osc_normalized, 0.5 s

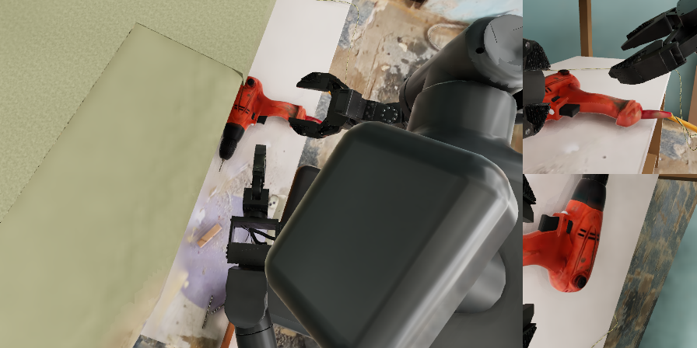R 205 -309 107, 88 -7 -47, 8 -95 31, 76. L 235 -160 107, 23 -92 -31, -10 29 -95, 0. Camera 168 29 845, 6 -19 -98, -95 -32 0

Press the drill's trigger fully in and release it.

done
